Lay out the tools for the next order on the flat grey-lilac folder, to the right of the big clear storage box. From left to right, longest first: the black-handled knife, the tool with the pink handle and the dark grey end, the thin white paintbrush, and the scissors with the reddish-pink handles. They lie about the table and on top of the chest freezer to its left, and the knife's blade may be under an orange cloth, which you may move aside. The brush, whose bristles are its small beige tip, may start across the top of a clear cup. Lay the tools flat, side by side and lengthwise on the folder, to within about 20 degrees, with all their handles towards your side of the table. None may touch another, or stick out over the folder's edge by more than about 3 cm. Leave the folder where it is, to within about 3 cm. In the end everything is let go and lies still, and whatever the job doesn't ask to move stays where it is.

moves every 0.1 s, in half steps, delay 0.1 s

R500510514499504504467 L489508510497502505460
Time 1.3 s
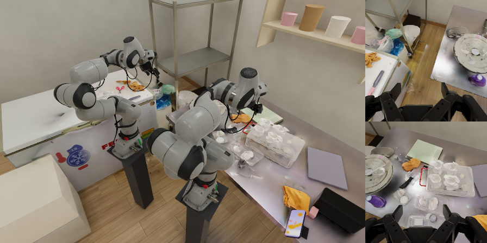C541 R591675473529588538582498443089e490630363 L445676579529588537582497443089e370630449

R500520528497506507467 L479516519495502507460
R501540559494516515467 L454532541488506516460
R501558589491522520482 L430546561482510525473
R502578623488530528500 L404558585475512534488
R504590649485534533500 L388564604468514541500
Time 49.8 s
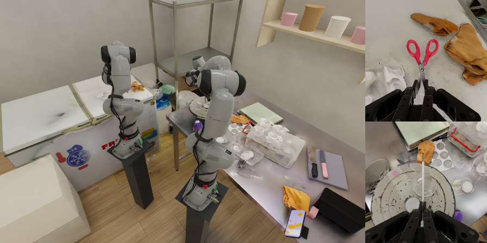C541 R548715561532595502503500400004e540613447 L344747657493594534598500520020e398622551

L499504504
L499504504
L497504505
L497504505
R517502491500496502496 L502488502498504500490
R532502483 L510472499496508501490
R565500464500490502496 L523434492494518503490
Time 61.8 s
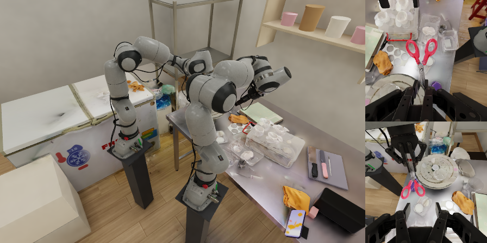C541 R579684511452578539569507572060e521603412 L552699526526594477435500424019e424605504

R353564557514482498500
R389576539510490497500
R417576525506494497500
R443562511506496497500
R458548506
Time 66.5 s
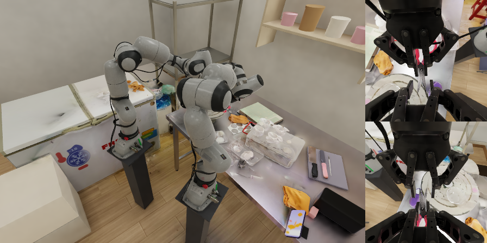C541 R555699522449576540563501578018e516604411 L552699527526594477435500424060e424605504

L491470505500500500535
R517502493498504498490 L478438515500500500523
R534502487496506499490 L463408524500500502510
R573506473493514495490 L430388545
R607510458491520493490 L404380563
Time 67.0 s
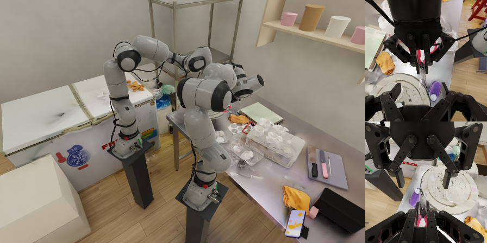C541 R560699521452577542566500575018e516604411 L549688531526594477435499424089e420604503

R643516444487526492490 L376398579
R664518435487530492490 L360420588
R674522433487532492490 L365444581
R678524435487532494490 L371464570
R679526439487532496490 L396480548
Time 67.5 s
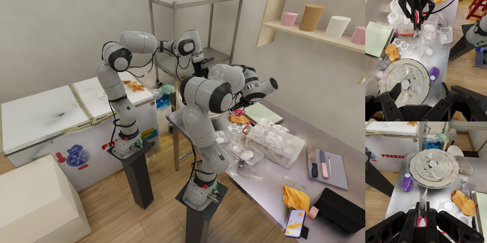C541 R589701508467582546580499560018e520603412 L529673548527594477435500424089e410603499

R681528438487532496490 L418488531
R681528438489532496490 L445496510
R683528436489532496490 L461502498
R680528431491532497490 L473504492
R679530429491530497490 L474504492
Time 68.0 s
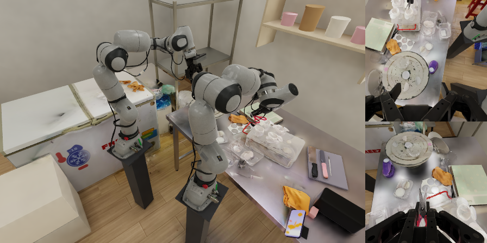C541 R617703496481585549590496542018e530603414 L523672551527594477435500424089e406603497

R678530423493530497490 L474504492
R678532421494530499490 L475502494
R678532417496532499490 L475502494
R677534415496532499490 L475502494
R677534411498530498490 L475502494
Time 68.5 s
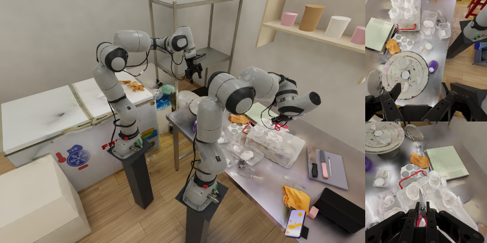C541 R651705479496585552598492519018e546605415 L523672551527594477435500424089e405603497

R674536409498530498490 L475502494
R674536407500530498490 L477502493
R674536407500530498490 L481500497
R672536405504530499490 L488500500
R672534405506530499490 L492500501
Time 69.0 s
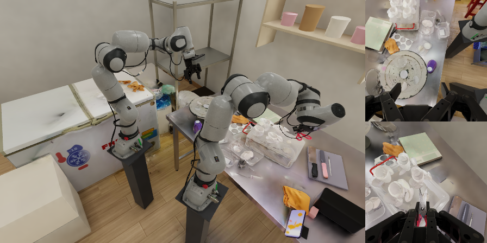C541 R677708462509585551599489502018e560609415 L520672550526594477435500424089e404603496

R672534403510532499490 L496502503
R671536401510532499490 L497502505
R671536397512532498490 L497502505
R668536396512530498490 L499502504
R668546396514530498490 L499500504
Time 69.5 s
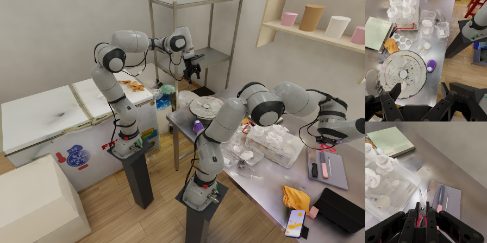C541 R708711440524582552597486478018e578620411 L520672550526594477435500424089e404603496

R666554396514528498490 L499500504
R657586412514526498490 L499500504
R651614427514522500490 L499500504
R631652456512518500490 L499500504
R616678480512514500490 L499500504
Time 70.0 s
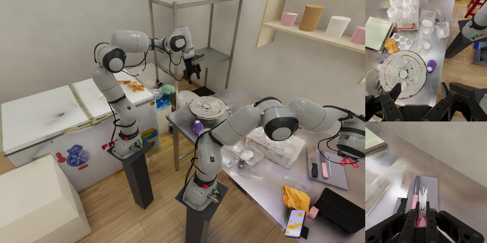C541 R731724424534578553592486463018e595638407 L520672550526594477435500424089e404603496

R592688506508508499490 L499500504
R574688523508506499490
R556658526506502497490
R546628523
R537592515
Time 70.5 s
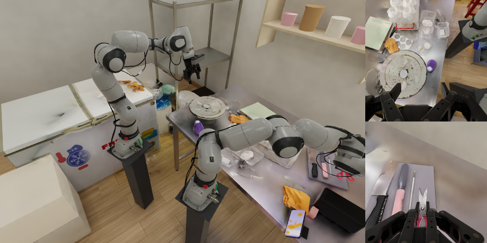C541 R740753427534577553591488459018e606658406 L520672550526594477435500424089e404603496

R530568510
R523548507
R517540504
R512532502
R510528502
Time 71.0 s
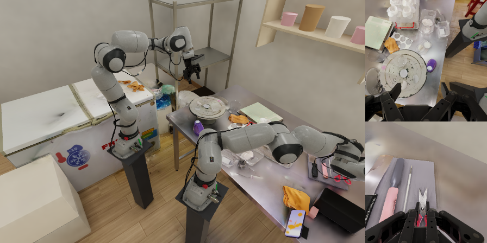C541 R742758428535577554591487459018e609665407 L520673550526594477435500424089e404603496

R508526501
R508526501
R508528501
R506528501
R506530501
R506530501
R506530501
R506530501
R506528501
R506526499
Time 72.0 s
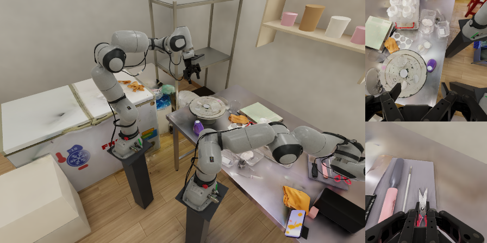C541 R742760429535576554590488459018e609667407 L520672550526594477435500424089e404603496

R506518499
R506510499
R506504499
R504502499
R502502500
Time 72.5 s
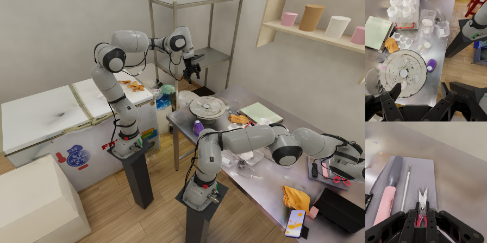C541 R743761429535576554590487459018e609669407 L520672550526594477435500424089e404603496

R502504498
R502504498
R502504498
R502506498
R500506498
R500506498
R500506498
R500506498
R500512498
R500518500
R502514500500500500514
R502510500500500500512
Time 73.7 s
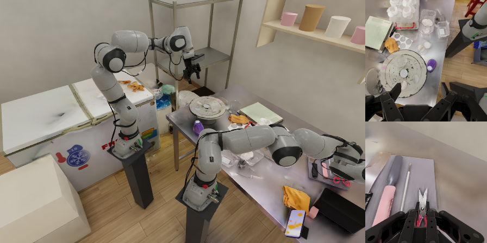C541 R743762428536576555590487459018e609669406 L520672550526594477435500424089e404603496

R502510500500500500512
R500510500500500500506
R495496497
R491480495
R482444489
R473410484
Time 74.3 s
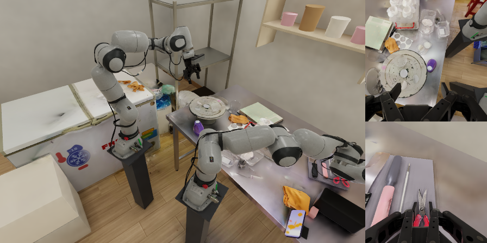C541 R744761428536576555590486459030e609667406 L520672550526594477435500424089e404603496

R452370477495498507500
R429346474490498514500
R399340471476500528540
R373346464464502540540
R363372466453506548540
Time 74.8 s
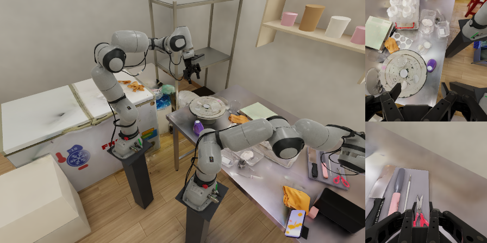C541 R739734424533580550591488461042e604652407 L520672550526594477435500424089e404603496

R364394470449506550540
R385430473454508543535
R409456471461508534523
R437486469473508524511
R455502468480508517500
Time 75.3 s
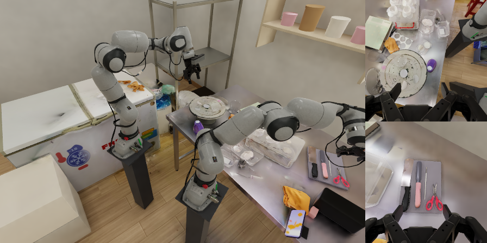C541 R724717423515594531592498462090e596638413 L520672550526594477435500424089e404603496

R467508469486506512500
R471506470487506510500
R474504474489506508500
R474504476489506508500
R474504476489506508500
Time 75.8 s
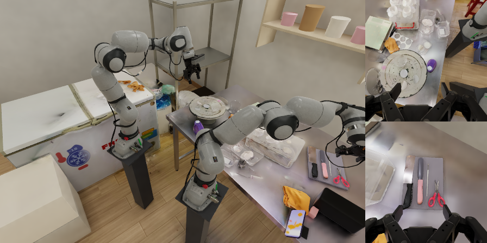C541 R723718422513595529592499461090e596637414 L520672550526594477435500424089e404603496

R474502476489506508500
R474502476489506508500
R474502476489506508500
R474502478489506508500
R474502478489506508500
R477500483491504507500
R478498487493502505500
R478496487493502505500
R478496487493502505500
R478496487493502505500
R478496487493502505500
R478496487493502505500
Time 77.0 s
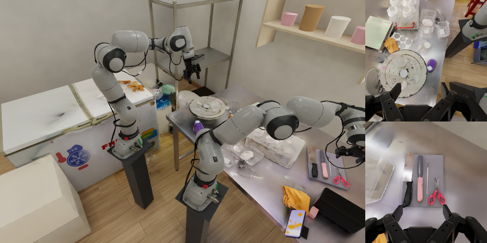C541 R722719420512596527592499460090e595637414 L520672550526594477435500424089e404603496

R480496491495502505500
R485494496
R490496500
R494498499
R496500499
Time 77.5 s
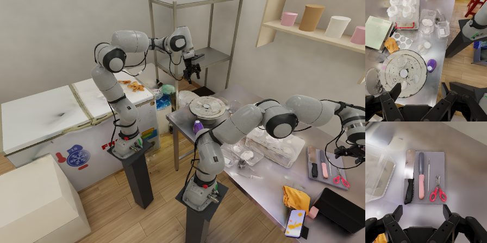C541 R720718419511596525592500460090e595636414 L520672550526594477435500424089e404603496

hold
hold
hold
hold
hold
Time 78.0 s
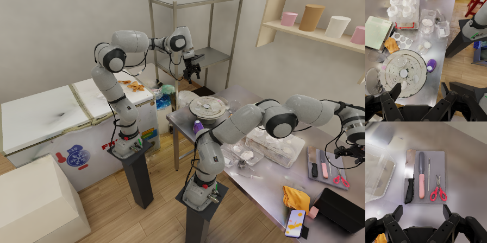C541 R720718419510596524591500460090e594636414 L520672550526594477435500424089e404603496

hold
hold
hold
hold
hold
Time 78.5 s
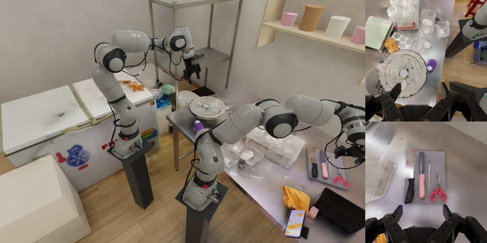C541 R720718419510596524591500460090e594635414 L520672550526594477435500424089e404603496

hold
hold
hold
hold
hold
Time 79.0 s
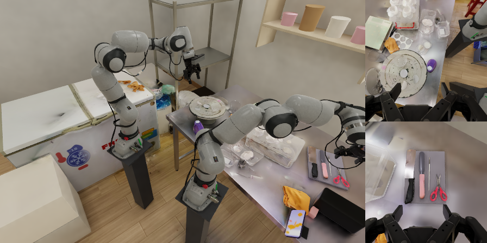C541 R720718419510596524591500460090e594635414 L520672550526594477435500424089e404603496

done
